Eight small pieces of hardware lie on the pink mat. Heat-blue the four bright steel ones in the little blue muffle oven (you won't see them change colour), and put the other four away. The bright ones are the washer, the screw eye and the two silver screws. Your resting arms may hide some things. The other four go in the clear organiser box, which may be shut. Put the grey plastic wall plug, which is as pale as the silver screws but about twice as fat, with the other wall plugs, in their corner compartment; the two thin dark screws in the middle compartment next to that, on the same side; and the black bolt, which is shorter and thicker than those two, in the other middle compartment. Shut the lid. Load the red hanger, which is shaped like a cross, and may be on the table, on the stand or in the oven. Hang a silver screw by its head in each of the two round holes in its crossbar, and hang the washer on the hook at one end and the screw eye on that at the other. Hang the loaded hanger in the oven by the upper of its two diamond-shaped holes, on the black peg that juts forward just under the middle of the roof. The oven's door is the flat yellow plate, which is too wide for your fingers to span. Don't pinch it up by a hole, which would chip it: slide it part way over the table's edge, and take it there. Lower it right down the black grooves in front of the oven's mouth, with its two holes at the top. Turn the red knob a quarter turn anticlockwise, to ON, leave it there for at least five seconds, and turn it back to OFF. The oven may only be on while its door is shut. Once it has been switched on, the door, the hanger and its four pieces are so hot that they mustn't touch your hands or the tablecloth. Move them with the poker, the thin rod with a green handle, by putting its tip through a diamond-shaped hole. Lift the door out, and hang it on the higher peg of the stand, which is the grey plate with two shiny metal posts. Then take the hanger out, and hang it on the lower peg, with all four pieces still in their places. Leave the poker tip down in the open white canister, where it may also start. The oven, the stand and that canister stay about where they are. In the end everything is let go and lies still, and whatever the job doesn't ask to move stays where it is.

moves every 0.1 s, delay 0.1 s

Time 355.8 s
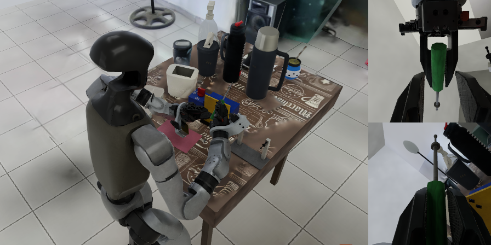C545 R529668443510475596559579515016e500687361 L520676437573456448559579516029e446674471

L495504502
L497503502
L498502501
L499501500
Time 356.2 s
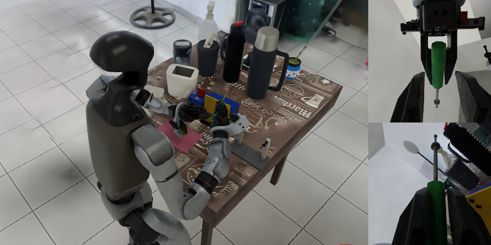C545 R529668443510475596559579515016e500687361 L519677437573456448559579516029e445674472

hold
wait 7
R500502494
R499504488
R499504484
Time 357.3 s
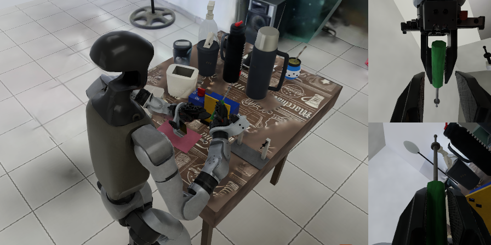C545 R528668442510475596558580515016e499687360 L519677437573456448559579516029e445674472

R499501486
R495504492498500500490 L497500502499499500500
R492509496496500501490 L495498503498498501500
R490513499494501501490 L493496504497497500500
